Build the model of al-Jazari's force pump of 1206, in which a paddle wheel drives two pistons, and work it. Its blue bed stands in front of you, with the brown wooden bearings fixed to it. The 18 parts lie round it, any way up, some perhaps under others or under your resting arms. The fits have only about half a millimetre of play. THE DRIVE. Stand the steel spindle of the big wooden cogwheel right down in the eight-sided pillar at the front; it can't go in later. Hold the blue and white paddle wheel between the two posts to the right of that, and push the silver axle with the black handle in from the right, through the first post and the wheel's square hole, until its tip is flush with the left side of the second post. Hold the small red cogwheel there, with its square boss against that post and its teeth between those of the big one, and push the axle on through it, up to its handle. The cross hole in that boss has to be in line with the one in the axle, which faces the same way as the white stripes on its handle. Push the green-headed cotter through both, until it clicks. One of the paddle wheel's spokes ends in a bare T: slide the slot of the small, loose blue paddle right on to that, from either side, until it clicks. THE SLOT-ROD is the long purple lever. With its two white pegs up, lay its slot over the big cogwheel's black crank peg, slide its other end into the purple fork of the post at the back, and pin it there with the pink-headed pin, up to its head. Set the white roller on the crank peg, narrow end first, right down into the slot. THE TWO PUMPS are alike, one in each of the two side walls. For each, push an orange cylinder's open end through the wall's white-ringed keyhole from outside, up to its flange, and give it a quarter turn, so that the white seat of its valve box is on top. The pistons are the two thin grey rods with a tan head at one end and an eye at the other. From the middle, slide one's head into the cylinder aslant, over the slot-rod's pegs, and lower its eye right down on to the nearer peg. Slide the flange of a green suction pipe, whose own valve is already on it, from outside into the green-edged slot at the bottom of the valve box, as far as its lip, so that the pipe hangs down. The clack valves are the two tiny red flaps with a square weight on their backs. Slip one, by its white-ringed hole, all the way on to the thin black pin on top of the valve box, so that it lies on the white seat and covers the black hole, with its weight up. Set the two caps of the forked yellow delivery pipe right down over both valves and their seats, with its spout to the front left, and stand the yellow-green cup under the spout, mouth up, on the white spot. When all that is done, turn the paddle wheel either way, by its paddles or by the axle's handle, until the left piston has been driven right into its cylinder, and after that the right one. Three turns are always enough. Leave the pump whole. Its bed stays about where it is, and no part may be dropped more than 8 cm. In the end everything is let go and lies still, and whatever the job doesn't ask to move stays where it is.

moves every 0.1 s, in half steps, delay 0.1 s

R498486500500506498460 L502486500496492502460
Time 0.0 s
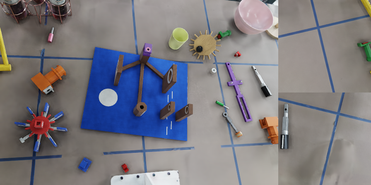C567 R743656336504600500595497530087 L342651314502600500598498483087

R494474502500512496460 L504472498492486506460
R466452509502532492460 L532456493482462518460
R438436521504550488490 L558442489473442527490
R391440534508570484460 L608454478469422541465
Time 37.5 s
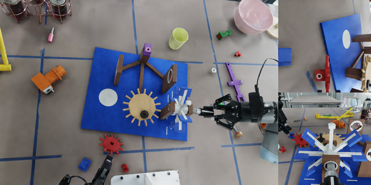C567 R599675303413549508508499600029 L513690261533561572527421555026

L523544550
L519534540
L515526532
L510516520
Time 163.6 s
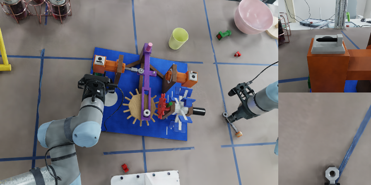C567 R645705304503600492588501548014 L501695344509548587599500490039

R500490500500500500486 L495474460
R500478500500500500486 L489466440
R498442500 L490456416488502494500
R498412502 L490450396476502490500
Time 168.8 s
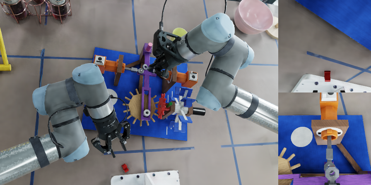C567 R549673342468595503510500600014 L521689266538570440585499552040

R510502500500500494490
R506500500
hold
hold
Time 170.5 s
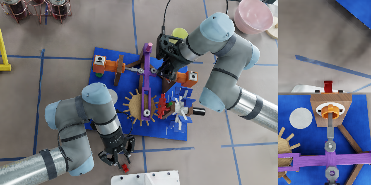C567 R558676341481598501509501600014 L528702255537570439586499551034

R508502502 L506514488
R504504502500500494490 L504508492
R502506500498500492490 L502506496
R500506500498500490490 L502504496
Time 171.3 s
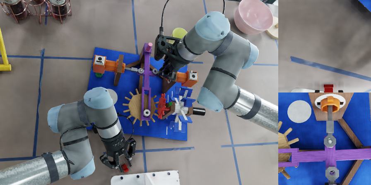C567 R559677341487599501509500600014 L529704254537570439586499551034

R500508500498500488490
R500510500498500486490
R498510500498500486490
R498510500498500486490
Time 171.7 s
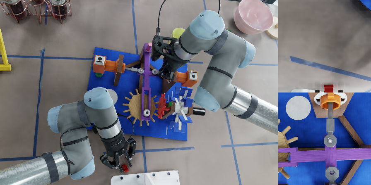C567 R559678341493600500509500600014 L529704254537570439586499551034

R498510500498500486490
R498508500500500490490
R498506500500500494490
R498506500
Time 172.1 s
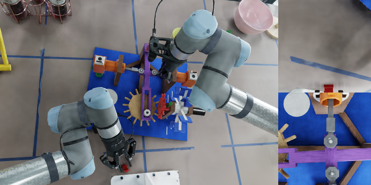C567 R559679341497600500509500600014 L529704254537570439586499551034

R498506500
R498506500
R500504500
R500504500
R500504500
R500504500
R500504500
R500504500
R500504500
R500504500
R500504500
R500504500
R500504500
R502504500
R502504500500500500520 L500500500500500500466
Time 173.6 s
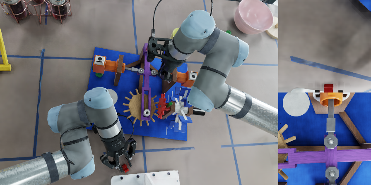C567 R559679341498600500509500600014 L529703254537570439586499551034

R502504500500500500520 L500500500500500500466
R502504500500500500520 L500500500500500500466
R502504500500500500520
R500490500498500500511 L500500500500500500477
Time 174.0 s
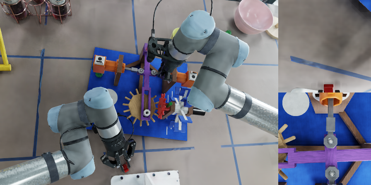C567 R559679341498600500509500600028 L529703254537570439586499551019

R500478500 L500500500500500500486
R500446500 L500488500500500500486
R500416502 L500478500500500500486
R514394514502494498500 L498448504502502502490
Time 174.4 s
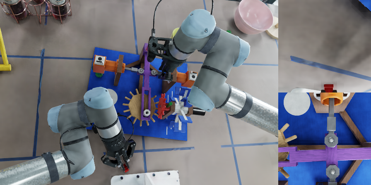C567 R560676341499600499509501600034 L529703254537570439586499551014

R530384525506488496500 L496420508506504502490
R569394557508480492500 L481398538512512504490
R604410584508474490500 L467382565520520506490
R636436611510472488500 L444388605524528508490
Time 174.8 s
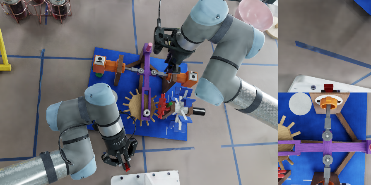C567 R563665344500600501504499600034 L528695255535572440587498549014

R657460627508470486500 L425396635524532510490
R669482635508470486500 L411414656522536512490
R675496642506470486500 L403426670518536512490
R679510644504472486500 L398438678514536510490
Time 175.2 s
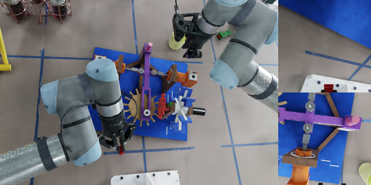C567 R580659358506600505492495600034 L520683270525579444593498538014

R681518646504472486500 L394448684510536510490
R681524646504474486500 L394456686506534508490
R681528646502474486500 L392462688502534508490
R681534644502474486500 L394466690498532506490
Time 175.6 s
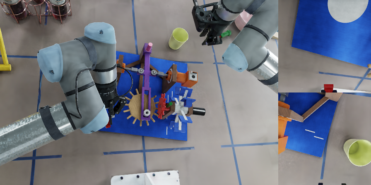C567 R602661375511599508479494598034 L508677292513583445597501523014

R681538644500474486500 L396468690494532506490
R679546642500474488500 L404468684492530504490
R679552642500474488500 L412470676490528502490
R671564633498474488500 L427470659488524500490
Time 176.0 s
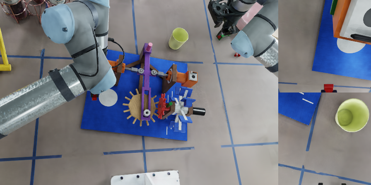C567 R623666393516598510468495595034 L496673315503582443599503510014

R665574627498474486500 L439472643486522500490
R640584605498478488500 L459472635484522498490
R612588586498480488500 L475470632482522496490
R579576562498484492500 L506472608480520494490
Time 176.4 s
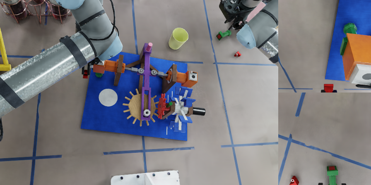C567 R642675407520597511458498591034 L488671333497579439600503500014

R553564541500488494500 L532474589482516492490
R532542525500492498500 L543480557484512492490
R518524514 L547486535488508494490
R508512508 L536490519492504496490
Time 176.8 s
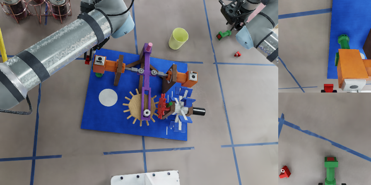C567 R650683413522597512453500588034 L490668344495574433600500492014

R502504504 L524494508
R500502504 L514496504
L510498500
L506498500
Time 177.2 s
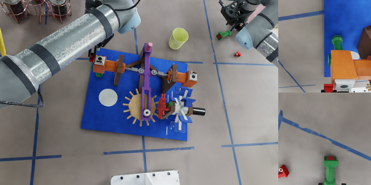C567 R651685414522597512452499588034 L493667346495572431600499491014

L506498500
L504500498
hold
hold
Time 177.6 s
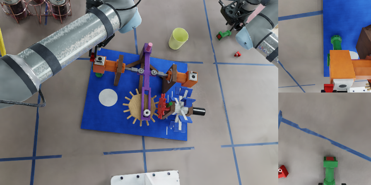C567 R651685414522597512452499588034 L494667346495572431600499491014

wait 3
L504498500
L506498500500502500490
L510498500
L514498500
L514500500
L514500500
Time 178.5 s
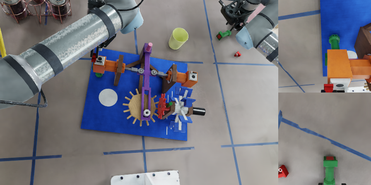C567 R651684414522597512453499588034 L495667346495572431600498490014

L510500500
L506500500
L504500500
hold
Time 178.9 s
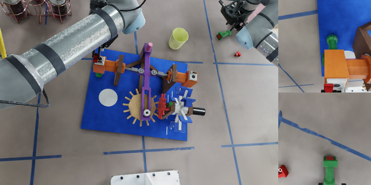C567 R651684414522597512453499588034 L496667346494572431599498490014

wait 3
R504512500500500498507 L504500500
R506526502500500498507 L506500500
R512554506500500498507 L510500498498500500490
R514578508500500500507 L514500498
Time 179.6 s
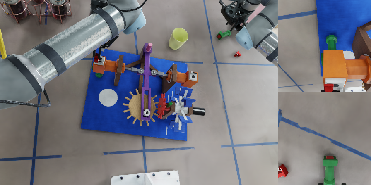C567 R652685414522597513453499588037 L497667346494572431600498490014

R514586510 L516500498
R516588510 L518500498
R514580508 L516500498
R512570506 L516500498
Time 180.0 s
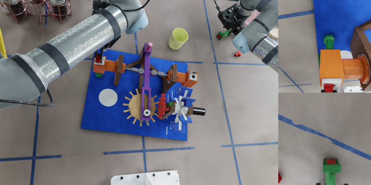C567 R654696416522597513453499588041 L499667346494572431600498490014

R508556504 L512500498
R506544502 L508500498
R502530502
R500518500
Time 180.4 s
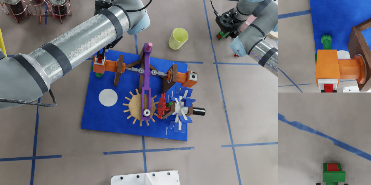C567 R655702416522597513453499588041 L500667346494572430600498490014

R498510500
R498506500
R496504500
R496504500
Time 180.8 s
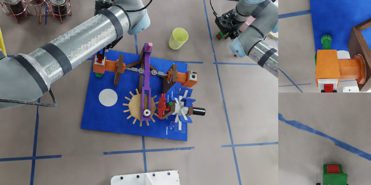C567 R656703416522597513453499588041 L500667346494572430600499490014

R496502498
hold
hold
hold
